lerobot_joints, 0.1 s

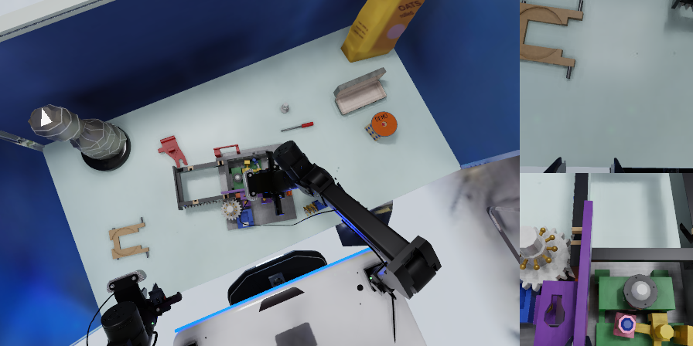R joints 21 106 75 -30 -36 -47, 373 -54 104, 16 68 -72, 97 -24 0, 6. L joints -9 56 61 -66 -4 -9, 230 273 194, 47 -1 -89, -1 -100 0, 28. Camera 284 -35 968, 14 -6 -99, -37 -93 0
{"right_j1.pos": 21.2, "right_j2.pos": 105.8, "right_j3.pos": 75.2, "right_j4.pos": -30.4, "right_j5.pos": -35.6, "right_j6.pos": -46.6, "right_grip.pos": 6, "left_j1.pos": -9.4, "left_j2.pos": 56.2, "left_j3.pos": 60.9, "left_j4.pos": -65.8, "left_j5.pos": -4.5, "left_j6.pos": -9.2, "left_grip.pos": 32}

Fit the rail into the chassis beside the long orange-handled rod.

{"right_j1.pos": 22.2, "right_j2.pos": 104.8, "right_j3.pos": 73.3, "right_j4.pos": -28.4, "right_j5.pos": -36.2, "right_j6.pos": -46.1, "right_grip.pos": 0, "left_j1.pos": -9.4, "left_j2.pos": 56.2, "left_j3.pos": 60.9, "left_j4.pos": -65.8, "left_j5.pos": -4.5, "left_j6.pos": -9.2, "left_grip.pos": 32}
